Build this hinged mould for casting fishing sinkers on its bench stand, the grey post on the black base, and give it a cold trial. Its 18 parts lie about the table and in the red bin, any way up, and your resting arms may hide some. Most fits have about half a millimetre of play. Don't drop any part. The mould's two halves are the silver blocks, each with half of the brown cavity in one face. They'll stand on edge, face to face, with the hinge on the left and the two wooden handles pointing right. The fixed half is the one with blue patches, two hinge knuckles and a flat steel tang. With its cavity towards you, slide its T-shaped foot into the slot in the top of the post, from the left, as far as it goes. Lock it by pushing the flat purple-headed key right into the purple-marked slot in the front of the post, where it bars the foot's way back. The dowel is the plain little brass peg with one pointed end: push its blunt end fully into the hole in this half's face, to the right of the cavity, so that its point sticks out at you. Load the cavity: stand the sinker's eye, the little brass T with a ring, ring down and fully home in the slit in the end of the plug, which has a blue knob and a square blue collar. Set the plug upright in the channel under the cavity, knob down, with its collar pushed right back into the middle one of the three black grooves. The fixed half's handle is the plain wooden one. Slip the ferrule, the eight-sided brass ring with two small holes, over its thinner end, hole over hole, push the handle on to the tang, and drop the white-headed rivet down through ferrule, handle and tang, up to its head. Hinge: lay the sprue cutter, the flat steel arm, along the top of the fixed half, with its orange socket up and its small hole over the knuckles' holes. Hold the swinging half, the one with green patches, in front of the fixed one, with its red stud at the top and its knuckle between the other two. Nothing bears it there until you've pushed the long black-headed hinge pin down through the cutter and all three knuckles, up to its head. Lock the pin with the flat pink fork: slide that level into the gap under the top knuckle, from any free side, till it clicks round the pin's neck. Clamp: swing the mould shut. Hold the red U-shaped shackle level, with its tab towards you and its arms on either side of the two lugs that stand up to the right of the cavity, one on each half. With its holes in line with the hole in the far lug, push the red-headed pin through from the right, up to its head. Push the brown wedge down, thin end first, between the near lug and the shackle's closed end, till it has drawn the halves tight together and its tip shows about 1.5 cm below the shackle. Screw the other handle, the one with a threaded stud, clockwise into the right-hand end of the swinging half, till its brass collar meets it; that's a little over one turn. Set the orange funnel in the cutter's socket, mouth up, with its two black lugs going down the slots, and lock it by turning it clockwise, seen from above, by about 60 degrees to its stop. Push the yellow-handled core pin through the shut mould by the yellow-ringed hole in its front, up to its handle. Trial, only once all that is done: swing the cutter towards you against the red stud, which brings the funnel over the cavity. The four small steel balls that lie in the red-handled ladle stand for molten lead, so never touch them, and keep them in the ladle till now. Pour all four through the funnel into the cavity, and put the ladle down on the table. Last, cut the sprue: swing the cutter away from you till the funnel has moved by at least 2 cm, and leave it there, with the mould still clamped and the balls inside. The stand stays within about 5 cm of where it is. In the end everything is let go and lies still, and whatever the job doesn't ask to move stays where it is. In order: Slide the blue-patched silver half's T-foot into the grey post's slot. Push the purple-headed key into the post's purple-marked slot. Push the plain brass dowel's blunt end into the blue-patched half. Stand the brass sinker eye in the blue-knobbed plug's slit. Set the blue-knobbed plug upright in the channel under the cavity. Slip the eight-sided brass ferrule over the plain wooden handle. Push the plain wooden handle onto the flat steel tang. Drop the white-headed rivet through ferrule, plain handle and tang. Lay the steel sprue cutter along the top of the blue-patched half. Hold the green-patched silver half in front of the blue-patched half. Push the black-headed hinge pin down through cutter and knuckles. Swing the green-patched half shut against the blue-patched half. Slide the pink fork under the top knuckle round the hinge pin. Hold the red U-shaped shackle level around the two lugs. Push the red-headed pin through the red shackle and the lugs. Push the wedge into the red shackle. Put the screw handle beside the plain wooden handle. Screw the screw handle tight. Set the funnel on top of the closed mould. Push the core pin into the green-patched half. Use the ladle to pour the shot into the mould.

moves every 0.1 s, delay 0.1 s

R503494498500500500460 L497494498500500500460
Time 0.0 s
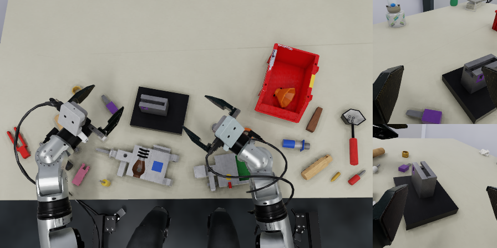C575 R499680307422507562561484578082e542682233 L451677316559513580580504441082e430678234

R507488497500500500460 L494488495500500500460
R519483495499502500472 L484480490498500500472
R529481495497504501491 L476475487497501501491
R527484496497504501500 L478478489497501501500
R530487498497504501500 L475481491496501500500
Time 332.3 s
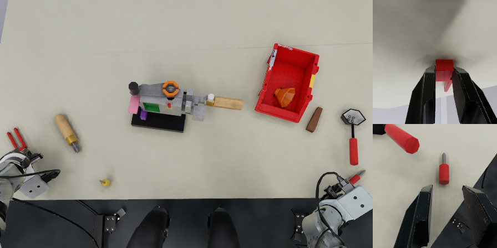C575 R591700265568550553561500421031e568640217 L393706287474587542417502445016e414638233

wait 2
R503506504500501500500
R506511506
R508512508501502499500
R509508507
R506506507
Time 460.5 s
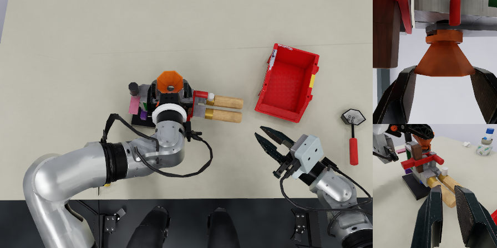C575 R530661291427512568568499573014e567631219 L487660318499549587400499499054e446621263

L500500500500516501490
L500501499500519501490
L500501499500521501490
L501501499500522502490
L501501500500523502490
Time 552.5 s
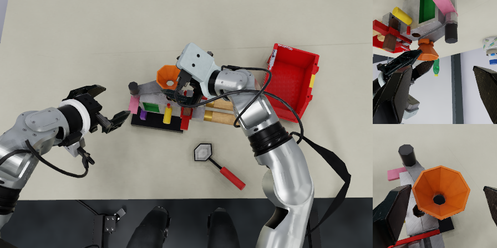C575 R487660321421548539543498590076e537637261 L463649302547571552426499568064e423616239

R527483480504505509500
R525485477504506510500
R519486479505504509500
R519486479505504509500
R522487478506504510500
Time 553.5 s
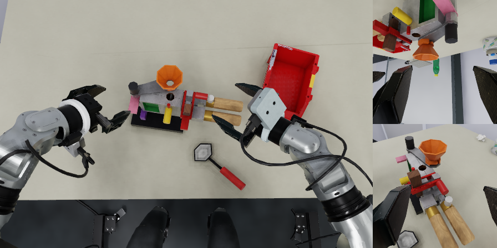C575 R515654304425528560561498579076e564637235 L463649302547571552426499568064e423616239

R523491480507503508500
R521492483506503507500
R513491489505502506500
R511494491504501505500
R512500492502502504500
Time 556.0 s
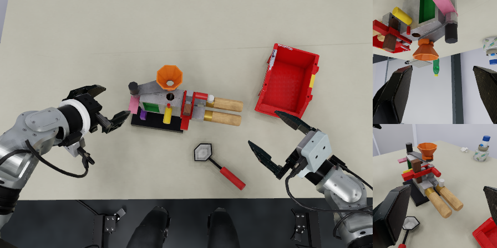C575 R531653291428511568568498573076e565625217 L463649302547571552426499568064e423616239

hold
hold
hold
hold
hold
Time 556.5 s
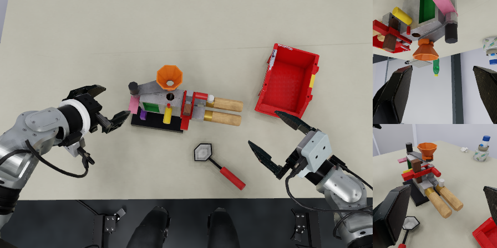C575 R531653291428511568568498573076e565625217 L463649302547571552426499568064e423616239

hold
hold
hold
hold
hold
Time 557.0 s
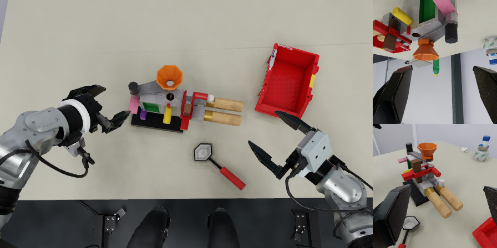C575 R531653291428511568568498573076e565625217 L463649302547571552426499568064e423616239

done
